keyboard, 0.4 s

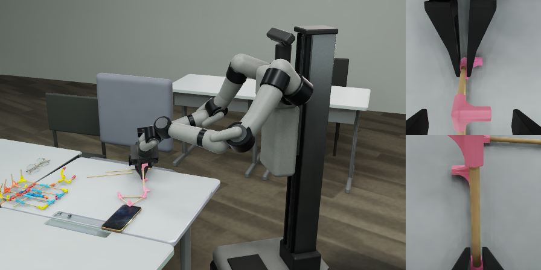R -243 808 1725, 16 50 -85, -98 0 -18, 7. L -227 731 1676, -10 82 56, 98 0 18, 52. Base. Camera 832, 0 34 94, 100 0 0

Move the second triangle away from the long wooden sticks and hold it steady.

R> x7 L> a3 f7 w5 x1
